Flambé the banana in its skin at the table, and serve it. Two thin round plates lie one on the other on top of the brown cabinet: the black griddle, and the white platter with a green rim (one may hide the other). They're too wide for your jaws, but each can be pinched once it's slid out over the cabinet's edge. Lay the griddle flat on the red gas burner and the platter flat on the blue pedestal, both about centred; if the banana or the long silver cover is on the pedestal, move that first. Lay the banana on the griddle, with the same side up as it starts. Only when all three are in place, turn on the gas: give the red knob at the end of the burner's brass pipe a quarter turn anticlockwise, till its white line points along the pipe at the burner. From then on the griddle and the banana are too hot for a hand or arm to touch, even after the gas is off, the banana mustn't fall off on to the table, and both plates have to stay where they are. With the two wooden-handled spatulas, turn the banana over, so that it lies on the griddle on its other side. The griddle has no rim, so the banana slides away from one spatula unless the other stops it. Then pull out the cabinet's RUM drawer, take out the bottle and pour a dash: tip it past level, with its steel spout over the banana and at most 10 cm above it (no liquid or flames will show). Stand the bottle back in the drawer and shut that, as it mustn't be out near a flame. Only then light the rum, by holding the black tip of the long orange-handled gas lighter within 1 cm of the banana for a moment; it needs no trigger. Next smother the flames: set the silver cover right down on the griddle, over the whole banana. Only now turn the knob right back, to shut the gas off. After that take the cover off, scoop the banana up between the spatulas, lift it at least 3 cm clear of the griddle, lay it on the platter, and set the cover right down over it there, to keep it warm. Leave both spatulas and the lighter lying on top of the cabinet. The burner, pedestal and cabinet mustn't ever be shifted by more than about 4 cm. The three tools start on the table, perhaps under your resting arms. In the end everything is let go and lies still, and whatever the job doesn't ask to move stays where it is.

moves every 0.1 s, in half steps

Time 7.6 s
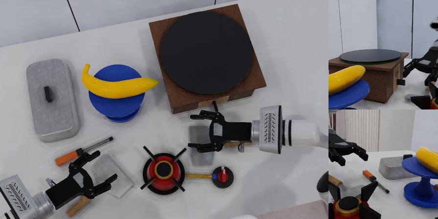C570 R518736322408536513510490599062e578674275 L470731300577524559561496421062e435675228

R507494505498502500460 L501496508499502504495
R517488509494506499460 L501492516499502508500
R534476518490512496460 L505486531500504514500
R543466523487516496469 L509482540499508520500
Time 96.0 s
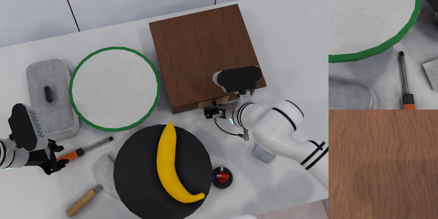C570 R534751341477590538596514524029e589675269 L441746309540590518543500410030e411647246

hold
hold
R500500498498502500470
R500500498498502500470
R500500500500500500482
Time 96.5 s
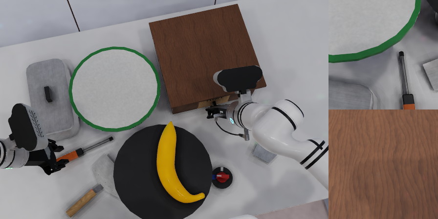C570 R535751341478590538596513524010e589675269 L441746309540590518543500410030e411647246

R496498499500500502491
R496498499500500502491
R494498499500500502491
R497498495
R497498491
R502498478
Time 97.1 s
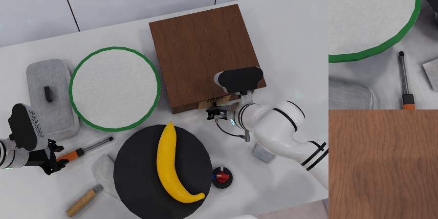C570 R535751340478590538596514524010e590675268 L441746309540590518543500410030e411647246

R505498468
R509498457
R510498451e528502466
R511500447e530500465
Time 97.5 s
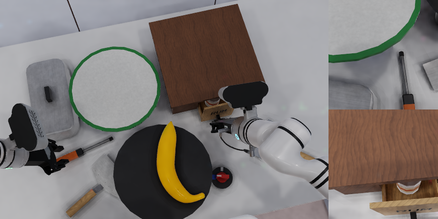C570 R537751331478590537596514523010e594676261 L441746309540590518543500410030e411647246

R513498447
R510498467
R509498473
R507498471
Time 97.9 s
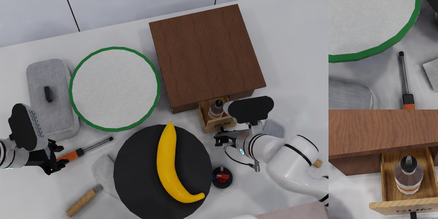C570 R539751323478590537596514524010e598676255 L441746309540590518543500410030e411647246

R507498471
R505498481
R505498485e513494496
R504498487e514494500
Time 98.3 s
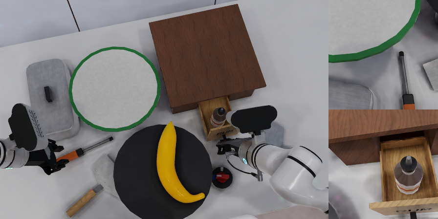C570 R540751318478590537596514523010e600676252 L441746309540590518543500410030e411647246

R504498488
R504498490
R504498490
R504498490
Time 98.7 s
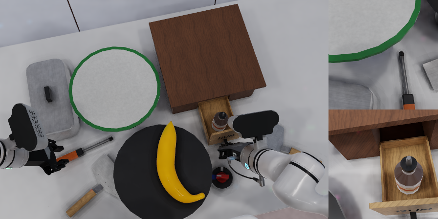C570 R541751316478590537596514523010e601675250 L441746309540590518543500410030e411647246

R504498490
R503498496
hold
hold
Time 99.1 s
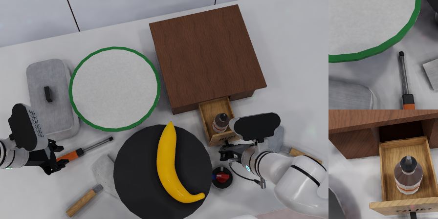C570 R541751315478590538596514523010e601675249 L441746309540590518543500410030e411647246

hold
R498498500500502500521
R498498500500502500521
R500500500500500498517
R508504499
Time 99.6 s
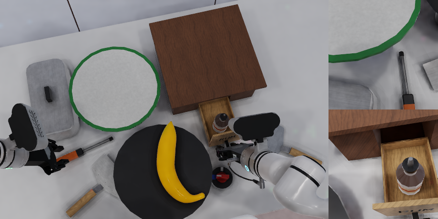C570 R541750315478590538596514523030e601675249 L441746309540590518543500410030e411647246

R504502499
hold
hold
R503492494
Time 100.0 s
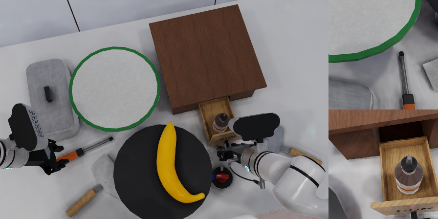C570 R541750315478590538596514523030e601675249 L441746309540590518543500410030e411647246

R504484488
R509462481
R514444476500498498500
R511426484502496498500
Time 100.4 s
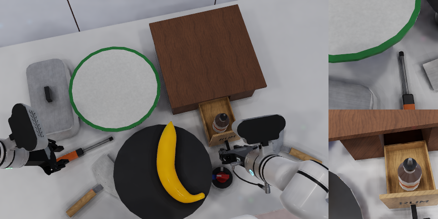C570 R541741311478590538596514524030e603674248 L441746309540590518543500410030e411647246

R512418490504494499500
R505428509509488497500
R502444523513482494500e511490528
R498464534515480494500e512488522
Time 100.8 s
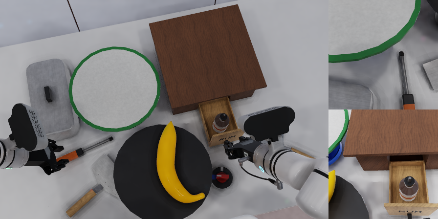C570 R542728313476587542593510534030e606672252 L441746309540590518543500410030e411647246

R496480534513482496500
R499488532511484496500
R501494520507490497500
R501496516506492499500
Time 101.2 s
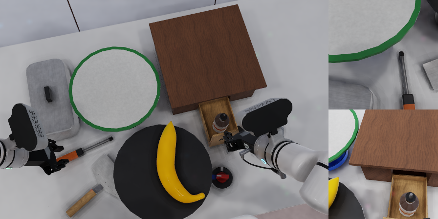C570 R541726319473585545590505544030e609670255 L441746309540590518543500410030e411647246

R499494516506492499500
R501494516506492499500
R500496514506492499500
R500496514506494499500
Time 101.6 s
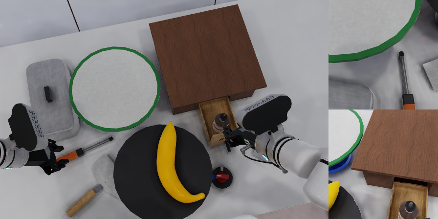C570 R541724322471583548587502549030e611668256 L441746309540590518543500410030e411647246

R501498508
R503498509502496498500
R502496512505494497500
R500496510
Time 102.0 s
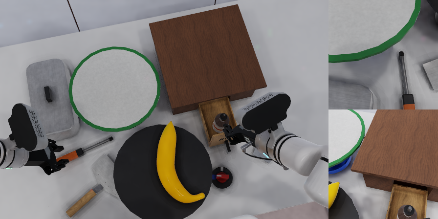C570 R541724323470582548586500552030e611668256 L441746309540590518543500410030e411647246

R501498504
hold
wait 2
R497510508
R494522513
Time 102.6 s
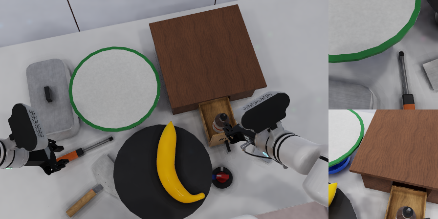C570 R541726324471582549586500552030e611668257 L441746309540590518543500410030e411647246

R487530518
R485530520
R485526518
R486520514
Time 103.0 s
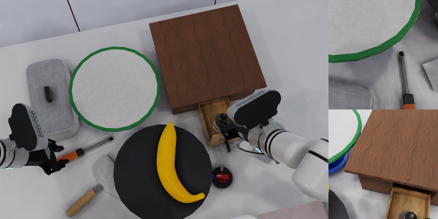C570 R539732328471582549586499552030e608669258 L441746309540590518543500410030e411647246

R488516512
R490512511
R490510509
R491508505e488510496
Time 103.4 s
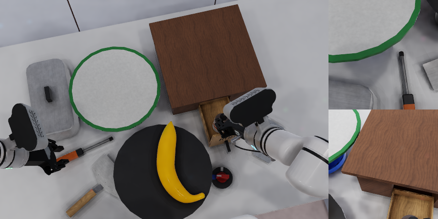C570 R538734330471582549585499552030e607670258 L441746309540590518543500410030e411647246

R493508505e489508494
R493508507
R495510507
R495504505
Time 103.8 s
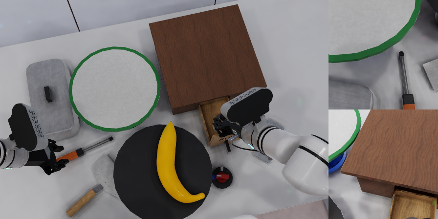C570 R537736331471582549586500552030e605672258 L441746309540590518543500410030e411647246

R495500503
R496498501
hold
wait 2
R500498500500500500470
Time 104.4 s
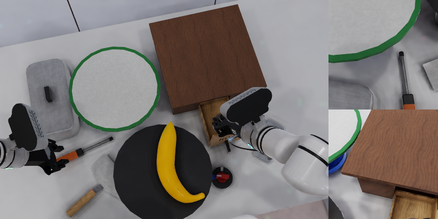C570 R537736331471582549585500552024e605672258 L441746309540590518543500410030e411647246

R500500500500500500470
R500500500500500500482
R500500500500500500483
R500500500500500500483
R500500500500500500483
R500496500
R500492500
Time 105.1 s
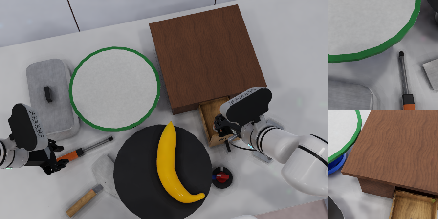C570 R537736331471582549585500552018e605672259 L441746309540590518543500410030e411647246

R500480502
R500472502
R500462500
R502458498
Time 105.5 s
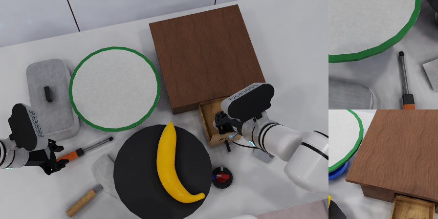C570 R536730331471582549586500552018e605671261 L441746309540590518543500410030e411647246

R492450497499498504490
R483446493497498508490
R460434483495498517490e494500511
R447426477494498525490e488504508
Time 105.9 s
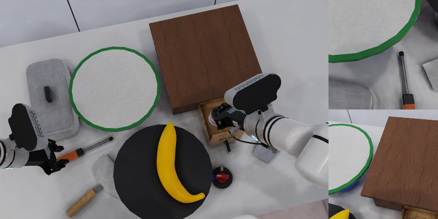C570 R531717329463580547585509552018e606669264 L441746309540590518543500410030e411647246

R430420468491496531490
R425418465488494533490
R429430464488494533490
R438446461486496532490e484514487
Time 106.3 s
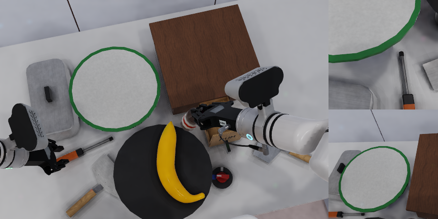C570 R518702323444573540579531553018e604670265 L441746309540590518543500410030e411647246

R450472457482498534490e489522460
R457496452480498535490
R469512454476500535490
R473516457476502535490
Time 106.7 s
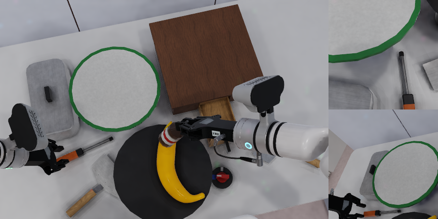C570 R509701314428562530568555548018e603673255 L441746309540590518543500410030e411647246

R473518455474502534490
R473518453474502534490
R475516455474500534490
R475516457474500534490
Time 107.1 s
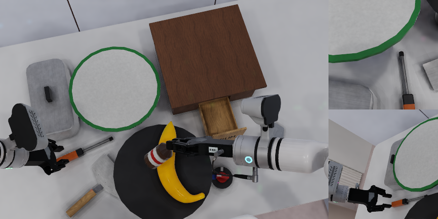C570 R504705305415549519552576538018e602675243 L441746309540590518543500410030e411647246

R484508475484502522490e487506469
R484504477485502520490
R482504475486502522490
R482508473482502521490
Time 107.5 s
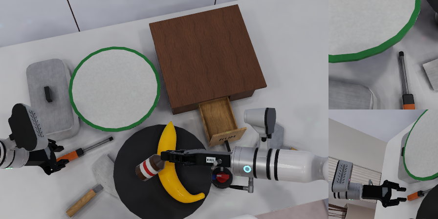C570 R501707300409538516541586530018e600676238 L441746309540590518543500410030e411647246

R489502484490502512490
R490502486492500511490
R490502484492500513490e504498499
R491502482490500512490e506496499
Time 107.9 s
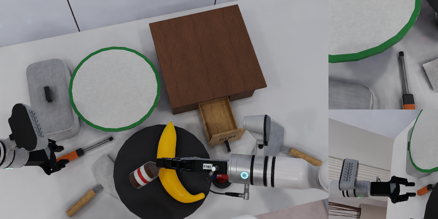C570 R499708297406531513533591525018e598677236 L441746309540590518543500410030e411647246

R496502489492500509490
R495504491493500507490
R493500491495500505490
R493498491495500507490
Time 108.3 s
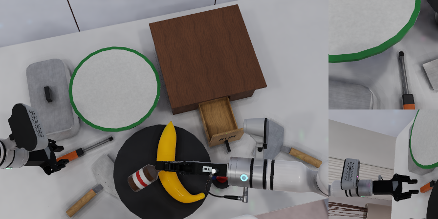C570 R498709296405528513530593522018e598677236 L441746309540590518543500410030e411647246

R494500489494500509490
R495500491495500507490e510496504
R497496495452512510490e521492510
R502498500409522511490
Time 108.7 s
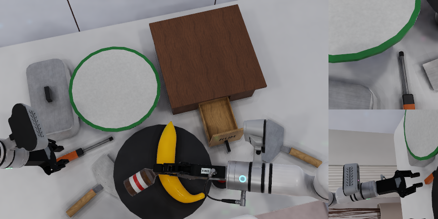C570 R497709294404525512524597494018e599676237 L441746309540590518543500410030e411647246

R504498503399526511490
R502498502398526513490
R502498500398526513490
R502498500396526513490
